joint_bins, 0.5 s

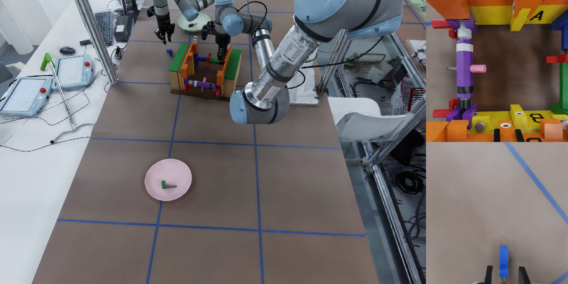R joints 56 -42 60 -79 125 -276, 712 -278 95, 1 0 -100, -66 -75 0, 34. L joints -27 -143 -99 -72 -108 -61, 377 -1 172, 0 0 -100, -18 -98 0, 21. Camera 377 1112 1026, 3 -58 -82, -100 -4 0

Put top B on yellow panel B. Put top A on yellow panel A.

128 128 128 128 128 128 100 129 129 129 126 128 128 1
